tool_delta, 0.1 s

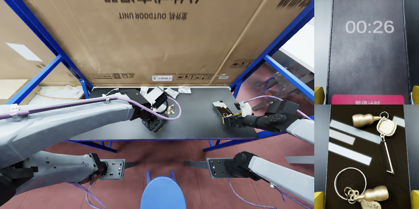R 438 477 215, -17 81 56, 96 0 29, 75. L -22 454 182, 15 97 17, 71 1 -71, 77. Camera 528, 1 84 54, 100 -1 0

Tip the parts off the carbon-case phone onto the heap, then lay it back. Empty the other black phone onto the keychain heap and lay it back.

R500500500500500500484 L500500500500500500483
